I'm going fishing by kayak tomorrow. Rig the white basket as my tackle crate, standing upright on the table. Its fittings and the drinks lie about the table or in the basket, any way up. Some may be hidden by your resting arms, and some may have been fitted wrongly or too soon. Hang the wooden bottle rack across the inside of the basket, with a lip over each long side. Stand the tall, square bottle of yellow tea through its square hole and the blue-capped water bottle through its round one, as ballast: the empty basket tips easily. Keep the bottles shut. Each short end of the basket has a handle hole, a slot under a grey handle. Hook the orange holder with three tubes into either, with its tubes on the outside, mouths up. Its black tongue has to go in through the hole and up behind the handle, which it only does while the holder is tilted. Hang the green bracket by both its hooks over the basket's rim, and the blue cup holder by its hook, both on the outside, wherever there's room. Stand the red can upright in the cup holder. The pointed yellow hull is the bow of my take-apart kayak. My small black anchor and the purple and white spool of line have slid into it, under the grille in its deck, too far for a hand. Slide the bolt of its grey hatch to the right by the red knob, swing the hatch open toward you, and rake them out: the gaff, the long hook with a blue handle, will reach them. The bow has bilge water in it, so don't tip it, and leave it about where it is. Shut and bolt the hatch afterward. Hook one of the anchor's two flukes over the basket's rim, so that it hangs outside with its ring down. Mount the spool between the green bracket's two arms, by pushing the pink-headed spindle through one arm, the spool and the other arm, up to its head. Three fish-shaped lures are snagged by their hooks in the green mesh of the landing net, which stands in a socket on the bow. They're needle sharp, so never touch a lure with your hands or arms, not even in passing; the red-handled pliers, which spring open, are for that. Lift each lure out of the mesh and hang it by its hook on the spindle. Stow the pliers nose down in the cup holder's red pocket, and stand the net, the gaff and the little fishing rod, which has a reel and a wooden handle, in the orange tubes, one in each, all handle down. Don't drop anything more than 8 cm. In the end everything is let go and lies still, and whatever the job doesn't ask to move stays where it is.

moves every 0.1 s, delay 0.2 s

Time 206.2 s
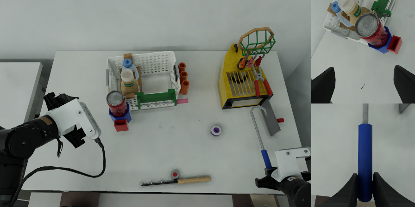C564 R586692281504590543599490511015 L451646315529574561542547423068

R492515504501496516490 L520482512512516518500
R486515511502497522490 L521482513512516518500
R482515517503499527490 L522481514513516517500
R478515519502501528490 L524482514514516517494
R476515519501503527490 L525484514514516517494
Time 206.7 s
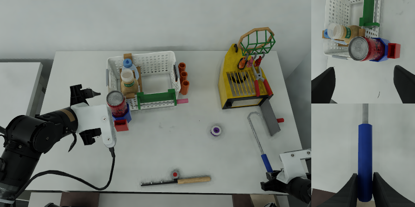C564 R587698281487591539598507517015 L463644317530577557510557418068

R480509514501504520490 L527485514515516517500
R482503508501503514490 L529485515516516517500
R484499505502503510490 L531485516517517517500
R484497503502502509490 L532486517517516517500
R484497503502502508490 L533487517518516517500
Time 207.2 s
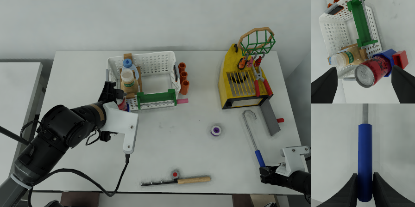C564 R585703285472588538596524515015 L478646318529579554476561424063

R484497503502502509490 L533488516518516517500
R486497502501502508490 L520485515517511511500
R489497501501501506490 L520485514517511510495
R492498500500500504490 L524486514518512511495
R496499500 L520484514517510510500
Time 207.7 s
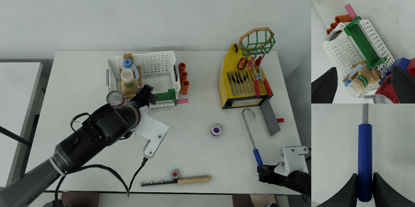C564 R583703286469586541595528514015 L492650319526580554452559435062

L522486514517511510500
L525487513518512511500
L521484513518511509500
L523486512518511510500
L525487513519512510500
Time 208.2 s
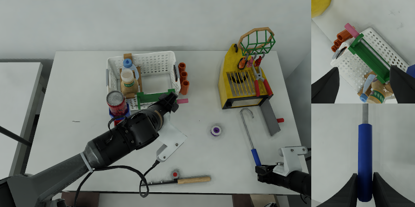C564 R581702286467585541594530514015 L506658319522580555432553450059

L522484512518511509500
L523486512518512509500
L525487511518513510500
L522485511518512509500
L523487510519512509500
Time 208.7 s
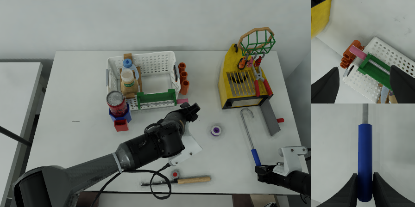C564 R581702286467585541594530513015 L516666319519579558419546463059

L525488510519513509500
L523485511518512508500
L523486510518513508500
L523487509519514508500
L522485509519513507500
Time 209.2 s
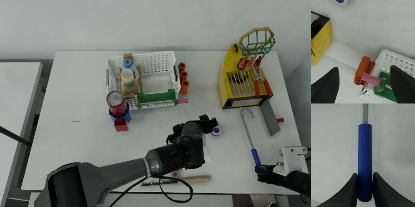C564 R581702286467585541594530513015 L528678317516578561408534481059

L523487509519514508500
L524488509518514508500
L523486508518514507500
L522487507518514508500
L522487507518514508500
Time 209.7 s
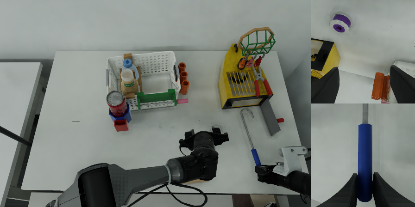C564 R581702286467585541594530513015 L537691315515576563403522497059

L522485508518514507500
L519482509517513506500
L516476510517512504500
L514470511516510502500
L513466511515509501500
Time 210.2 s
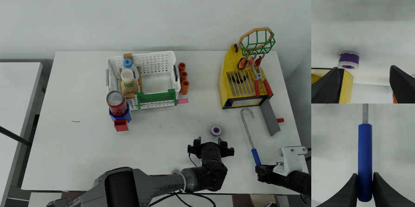C564 R581702286467585541594530514015 L544705311515574565401508513059

L512462512515507500500
L511459513515507499500
L510458513514507499500
L510457513514506499500
L510458513514506499500
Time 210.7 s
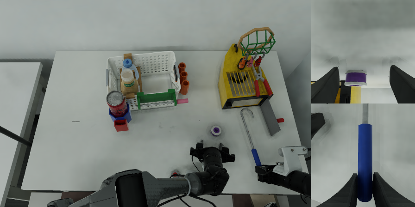C564 R581702286467585541594530514015 L546712310516573566402502521059

L510458513514506499500
L509457514514506498500
L507457514513505498500
L506457513513504498500
L505457513512504498500
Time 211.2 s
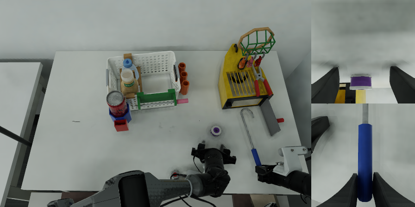C564 R581702286467585541594530514015 L548713310517573567403501524059

L505457514512504498500
L505457514513504498500
L505459513512503498500
L504464511510502498500
L502474508507501498500
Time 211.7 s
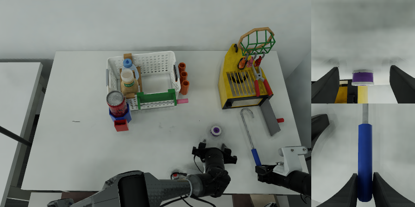C564 R581702286467585541594530514015 L548710310518570569403500526059

L502484506505501499500
L502492504
L501497502
hold
hold
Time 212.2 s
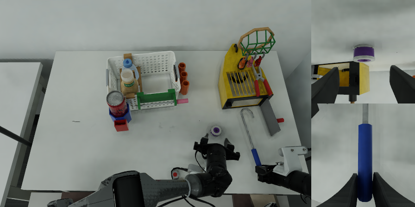C564 R581702286467585541594530514015 L549703313521565573404500527059

hold
L502504507
L503507514
L504511519
L504516522
L503515516
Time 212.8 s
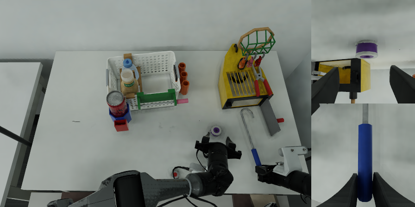C564 R581702286467585541594530514015 L551702314521564574404501527059

L503513514
L503512513
L504510511
L503511508
L502512506
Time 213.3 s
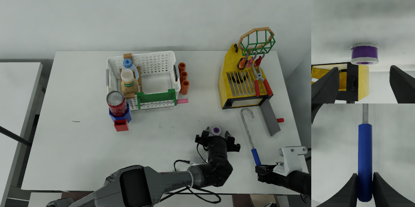C564 R581702286467585541594530514015 L552706321520564574403500526059

L502512504
L502513503
L502513503
L502513503
L501510503
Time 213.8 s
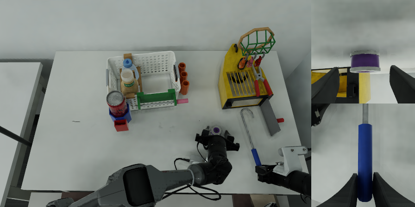C564 R582702286467585541594530514015 L552709322520564574404499527059

L501507503
L501505503499500500467
L501505502499500500467
L500505502499500500481
L499505502499500500490
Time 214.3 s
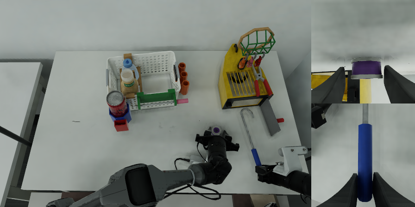C564 R581702286467585541594530514015 L553711322521564574404500527036

L499505501499500500490
L499504501499500501490
L499504501
L499504500
L499504499
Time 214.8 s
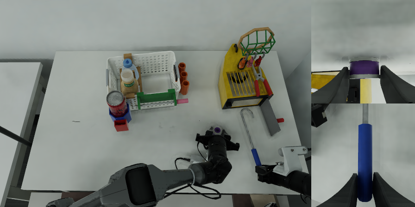C564 R581702286467585541594530514015 L553711323521564574404500527036

L499503499
L499503499
L499503499
L499503499
L499503499
L499503499
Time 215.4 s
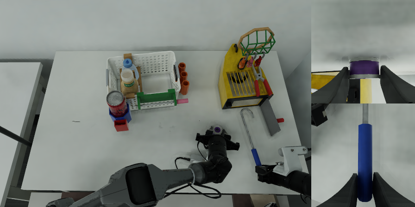C564 R581702286467585541594530514015 L553711323521564574404500527036

L499502499
L499502500
L499503499
L499502500
L499502500
L499502499
L499502500
L499502500
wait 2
R499500506 L499491500
R498499512500500499490 L499481500
R498499517 L497469502500499499490
R500500520501503498490 L495458505501497497490
R502500519501503498490 L490448511502494494490
R503500517501503498490 L486439517504493491490
R503500515501503497490 L483436520504492489490
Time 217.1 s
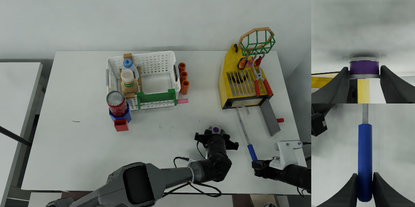C564 R579702291465585539594531515015 L550707323518567572403499525036

R504500511501503497490 L488449515504494491490
R504500511501503497490 L486451514504493491490
R504499513501502497490 L483450514503492491490
R505499515501502497490 L480445514503491489490
R505499512501503497490 L485451512504493490490
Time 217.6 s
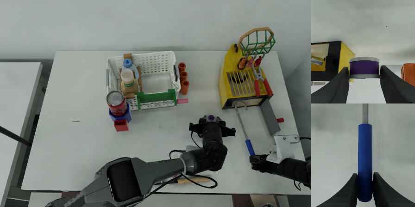C564 R578702295466585539594531515015 L544694329516565574401506516036

R505499512501503497490 L483452512504493490490
R505499513502502497490 L480451512503493490490
R505499514502502497490 L477447512503492488490
R505499512502502497490 L482453510504494490490
R505498512502503497490 L481455509504494490490
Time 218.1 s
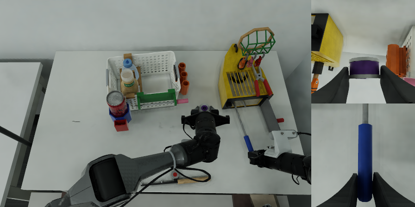C564 R577702298466586538594531514015 L537683333514564575401514507036

R505498513502503497490 L477455508503493489490
R505498515502502497490 L473451508503492488490
R506498512502502497490 L480457507504493489490
R506498513503502497490 L479459506504493489490
R506498513503502496490 L475459505503493488490
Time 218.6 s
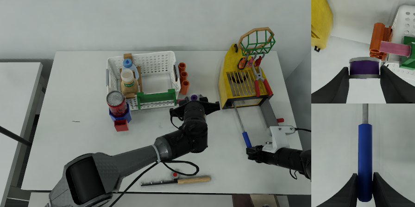C564 R577703302465586538594532514015 L526669337511563577403524495036

R506498515503502496490 L471456504503492487490
R506497513503503496490 L478461504504494489490
R506497513503503497490 L476463503504494489490
R506497514503503497490 L473464502503494488490
R506497516503502496490 L469462501503493486490
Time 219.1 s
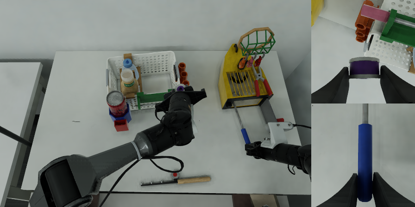C564 R576703305466586538594531514015 L515659339509562578407533484036

R506496514503502496490 L478467502504494488490
R506496514503502496490 L477470500504494487490
R506496514503503496490 L473472499503493486490
R506496516503503496490 L468470497503493485490
R507496514503503496490 L478473500504495487490
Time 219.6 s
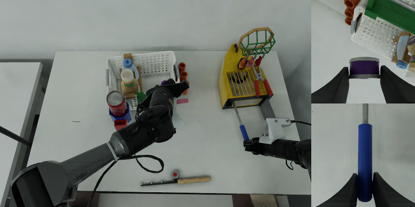C564 R576703308466586538594531514015 L503652338508562578413542475036

R507496515503502496490 L478477498504495487490
R507495516504502496490 L475480497504494485490
R507495517504502496490 L471480495504494483490
R506495518504502496490 L468482495504493482490
R506495518504503496490 L469485495504492482490
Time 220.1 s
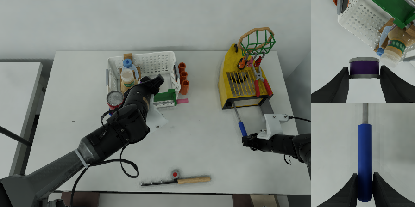C564 R575704311466586537594532513015 L487646336506562578424553464036

R506494518504503496490 L472489495503493483490
R506494518504503496490 L473493496503493483490
R506493519504502496490 L473496496504492483490
R507493519505502495490 L475498497504492484490
R507493519505502495490 L475500498504492484490
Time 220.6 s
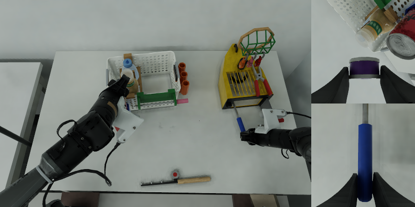C564 R574704316466586537594532512015 L469645332505562579441565452036

R507493518505502495490 L474501499504491484490
R507493518505502495490 L475502500505491485490
R507493519505502495490 L474503501505491486490
R507492519505502495490 L474503502505490487490
R507492519505502495490 L474502502506490488490
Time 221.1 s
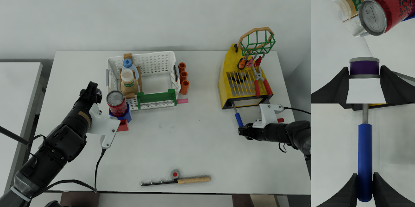C564 R573704321466587537594532512015 L450650327499561579464573443036

R508491519505502495490 L473500503506490489490
R508491519506502495490 L471499503507489490490
R508491519506502495490 L471498504507489490490
R507490520506501495490 L470495504508489492490
R507490521506502495490 L469493504508489494490
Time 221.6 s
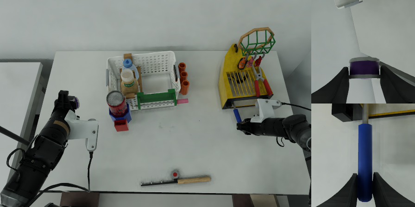C564 R573705325466587536594532511015 L432654323488561578485577438036

R508490520506502495490 L470491504509489495490
R508490516506502494490 L483490508508494496490
R508489515506502494490 L487489509508495497490
R508489516506502495490 L488488509508496498490
R508489516506502495490 L487488509508496498490
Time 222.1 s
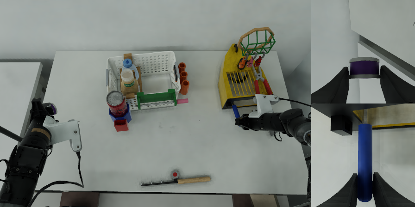C564 R572705329466587536594532511015 L419655320477560577499579438036

R508489515506501495490 L489488510508497498490
R508489514506502495490 L494488512508499498490
R507489514506502496490 L496487513508499498490
R507488514506502496490 L497487514508500499490
R507488513506502496490 L497487514508500499490
